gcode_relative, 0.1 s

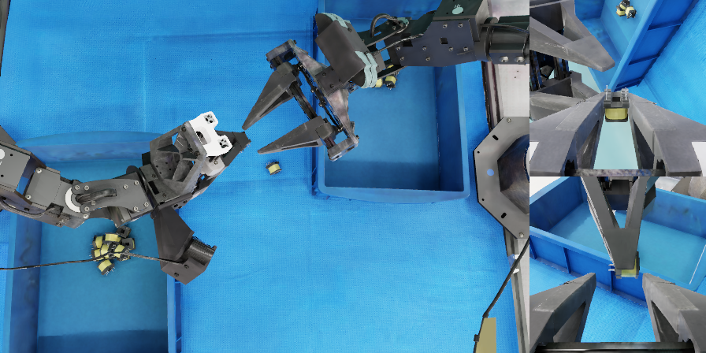R 13 -7 222, -50 83 -24, 86 52 0, 32. L -1 21 221, 44 -74 -51, -25 44 -86, 13. Camera -163 9 802, 21 -4 -98, 0 -100 4

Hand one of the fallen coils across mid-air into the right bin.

T1 G91 G1 X-1.3 Y2.8 Z-1.1 A0.0 B0.0 C0.0 S31.6
T2 G91 G1 X0.0 Y0.0 Z0.0 A0.0 B0.0 C0.0 S0.0
